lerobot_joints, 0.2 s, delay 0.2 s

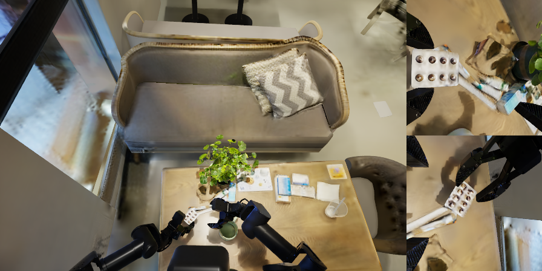R joints -8 -38 38 -114 3 39 48, 343 -49 158, 11 63 -77, 98 -18 0, 97. L joints -15 49 -62 -113 48 31 21, 333 73 102, 48 -43 -76, -65 -76 1, 58. Camera 53 -20 1504, 50 -1 -87, -5 -100 -2
{"right_j1.pos": -8.4, "right_j2.pos": -38.1, "right_j3.pos": 38.5, "right_j4.pos": -113.5, "right_j5.pos": 3.3, "right_j6.pos": 38.5, "right_j7.pos": 48.2, "right_grip.pos": 93, "left_j1.pos": -15.1, "left_j2.pos": 48.8, "left_j3.pos": -62.2, "left_j4.pos": -112.6, "left_j5.pos": 48.2, "left_j6.pos": 31.2, "left_j7.pos": 20.9, "left_grip.pos": 55}

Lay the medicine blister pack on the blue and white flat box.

{"right_j1.pos": -8.4, "right_j2.pos": -38.1, "right_j3.pos": 38.5, "right_j4.pos": -113.5, "right_j5.pos": 3.3, "right_j6.pos": 38.5, "right_j7.pos": 48.2, "right_grip.pos": 93, "left_j1.pos": -34.5, "left_j2.pos": 49.6, "left_j3.pos": -72.9, "left_j4.pos": -105.8, "left_j5.pos": 28.7, "left_j6.pos": 29.8, "left_j7.pos": -18.9, "left_grip.pos": 45}
